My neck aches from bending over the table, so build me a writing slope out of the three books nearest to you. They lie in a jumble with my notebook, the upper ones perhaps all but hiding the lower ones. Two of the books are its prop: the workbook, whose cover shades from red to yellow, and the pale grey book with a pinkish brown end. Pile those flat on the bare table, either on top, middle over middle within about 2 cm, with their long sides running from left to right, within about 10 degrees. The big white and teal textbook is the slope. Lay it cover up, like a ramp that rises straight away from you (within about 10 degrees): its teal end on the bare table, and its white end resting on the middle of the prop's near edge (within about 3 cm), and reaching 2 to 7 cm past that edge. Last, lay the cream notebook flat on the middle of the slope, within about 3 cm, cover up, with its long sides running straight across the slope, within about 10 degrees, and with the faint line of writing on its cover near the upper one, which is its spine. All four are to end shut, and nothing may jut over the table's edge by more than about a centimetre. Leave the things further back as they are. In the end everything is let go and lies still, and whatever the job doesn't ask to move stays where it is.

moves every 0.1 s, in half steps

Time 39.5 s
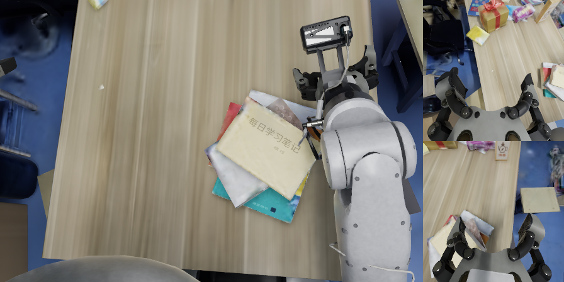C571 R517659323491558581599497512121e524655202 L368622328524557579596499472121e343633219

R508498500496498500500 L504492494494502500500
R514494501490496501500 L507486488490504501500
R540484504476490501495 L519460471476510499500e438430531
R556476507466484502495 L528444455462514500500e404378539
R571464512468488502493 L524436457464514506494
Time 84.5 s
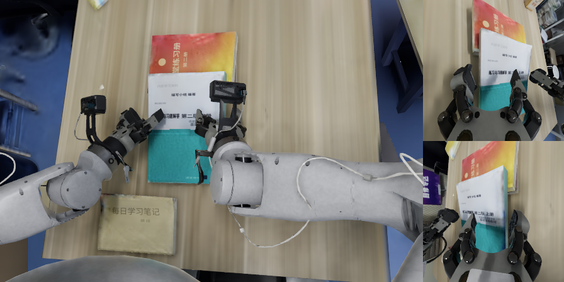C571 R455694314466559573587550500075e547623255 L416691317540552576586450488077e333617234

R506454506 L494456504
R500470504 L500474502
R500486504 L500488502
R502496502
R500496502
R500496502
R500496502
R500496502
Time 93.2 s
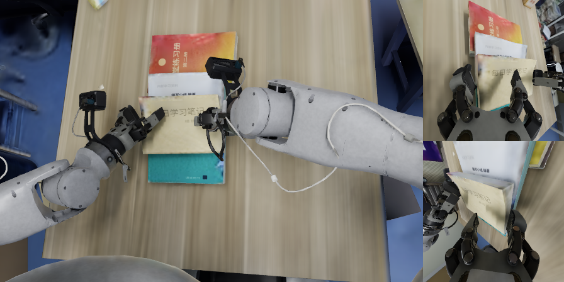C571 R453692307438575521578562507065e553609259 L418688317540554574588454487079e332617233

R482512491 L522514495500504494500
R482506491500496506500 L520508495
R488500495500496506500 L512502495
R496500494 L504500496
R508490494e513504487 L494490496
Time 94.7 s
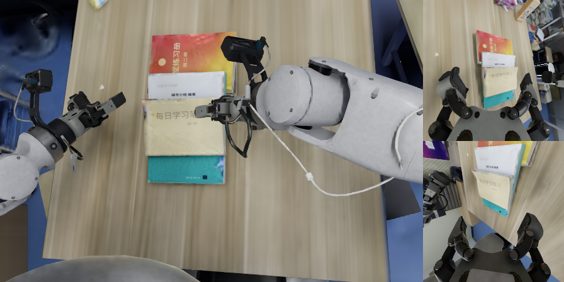C571 R466667304436574520576564508118e568600248 L405662318542553573586452485118e322598226

R508482502 L492488502
R502492500 L498492502
R500494500 L500494502
R498494500 L500496502
R498494500 L500496502
R500494500 L500496502
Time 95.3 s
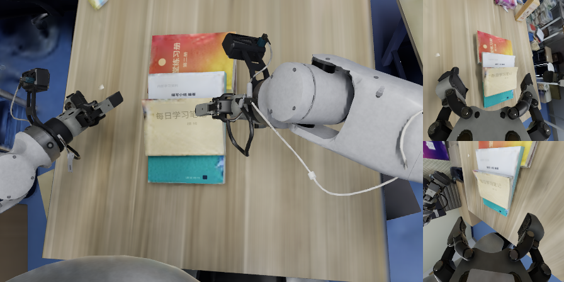C571 R466665304436574520576564509119e568599247 L404662319543553573586452485119e321597225

L500496502
hold
hold
hold
hold
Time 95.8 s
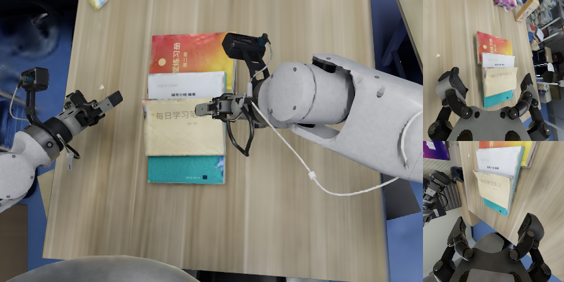C571 R466665304436574520576564509119e568599247 L404661319543553573586452485119e321597225

hold
hold
hold
hold
hold
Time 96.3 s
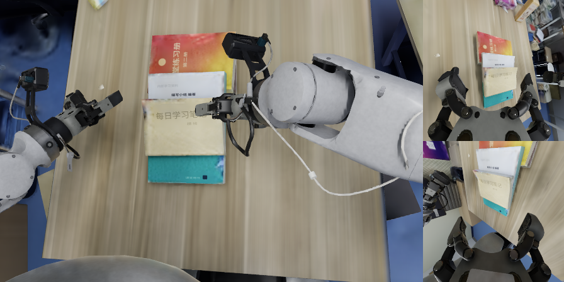C571 R466665304436574520576564509119e568599247 L404661319543553573586452485119e321597225

hold
hold
hold
hold
hold
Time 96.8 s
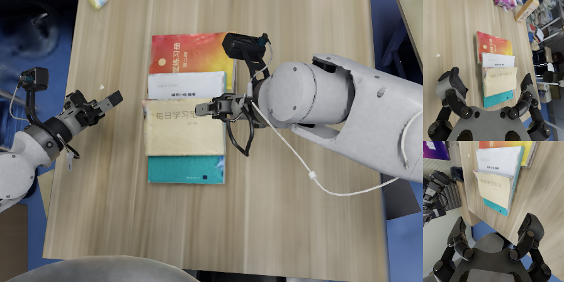C571 R466665304436574520576564509119e568599247 L404661319543553573586452485119e321597225

done
